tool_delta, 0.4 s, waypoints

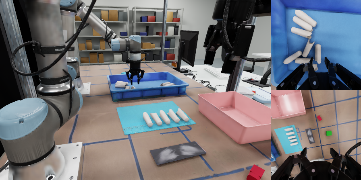R 204 98 384, -7 100 0, 1 0 -100, 87. L 0 377 1065, 0 100 0, 95 0 31, 46. Camera 448, 0 37 93, 100 -1 0

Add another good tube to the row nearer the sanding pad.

R500500500 L500500550500500500499
